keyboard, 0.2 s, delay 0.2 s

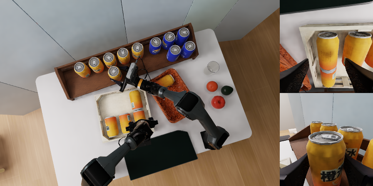R -137 1021 263, -93 9 36, 36 0 93, 66. L 9 1044 -5, -3 98 18, -98 1 -21, 76. Camera 1152, 0 99 15, 100 0 0

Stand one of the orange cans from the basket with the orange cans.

R> f1 x41 L> x1
